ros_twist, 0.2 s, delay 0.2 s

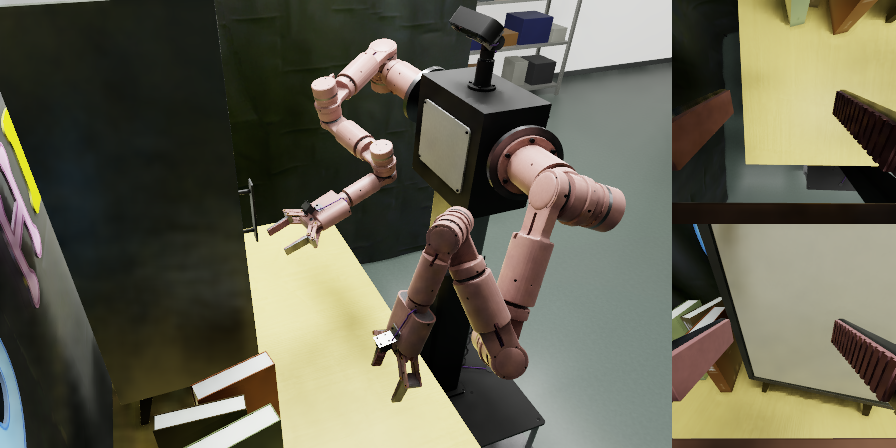R 498 59 381, 94 21 -27, 21 -98 0, 81. L 389 451 292, 27 2 -96, 1 -100 -2, 81. Camera 691 1009 1090, -28 -78 -56, -94 34 0

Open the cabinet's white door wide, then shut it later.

right_twist: {linear: {x: -0.006, y: 0.107, z: 0.153}, angular: {x: 0.18, y: -0.51, z: 0.29}}
right_gripper: {position: 0.081}
left_twist: {linear: {x: 0.000, y: 0.000, z: 0.000}, angular: {x: 0.00, y: 0.00, z: 0.00}}
left_gripper: {position: 0.081}
